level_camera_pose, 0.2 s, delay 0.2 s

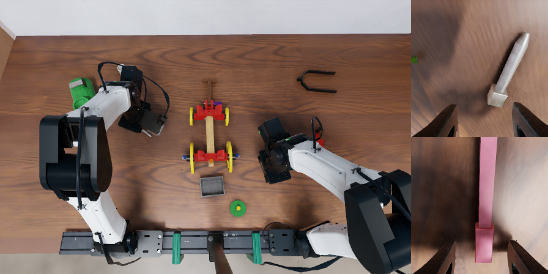R 201 778 160, 0 100 0, 25 0 -97, 37. L -233 763 323, -12 99 9, -35 4 -93, 42. Camera 794, 0 94 34, 100 0 0
R550694290500600500525500403037 L442691331488599509465504407042

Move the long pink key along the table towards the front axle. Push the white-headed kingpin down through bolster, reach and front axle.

R550695290500600499525499403036 L442694329487599505465500406041
